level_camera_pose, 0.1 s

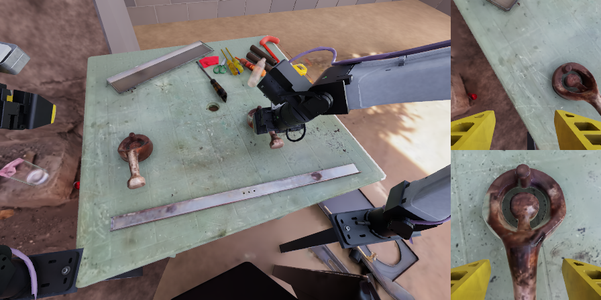R 157 421 359, -8 87 50, 98 -2 18, 60. L -352 286 259, 12 81 58, 98 0 -21, 50. Camera 481, 5 85 53, 100 -6 0
R539605340492587550598498518060 L412571315512581558598500479050

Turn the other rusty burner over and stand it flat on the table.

R539606339491587548598499520060
